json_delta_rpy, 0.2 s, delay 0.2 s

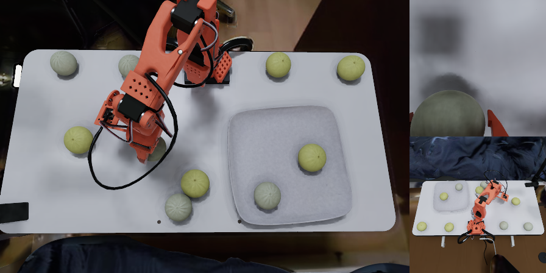R 165 -103 54, 1 2 -100, -93 38 0, 51. Camera 269 -19 531, -23 3 -97, 2 100 2

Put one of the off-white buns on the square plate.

{"arm": {"position": {"x": 21.3, "y": 37.2, "z": 7.6}, "rotation": {"roll": -0.4, "pitch": -0.1, "yaw": 11.0}, "grip": 0.41}}
